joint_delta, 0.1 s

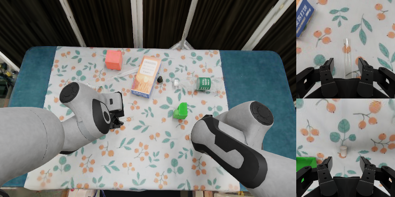R joints 10 -2 -6 -156 24 151 22, 389 -198 89, -3 20 -98, -99 -12 1, 55. L joints 21 12 -31 -148 -39 162 59, 446 152 55, 7 -32 -95, -97 -25 1, 49. Camera 234 20 858, 36 2 -93, 9 -100 2

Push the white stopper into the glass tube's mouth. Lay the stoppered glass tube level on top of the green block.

R505533502512529520471501 L479461526472557498427501
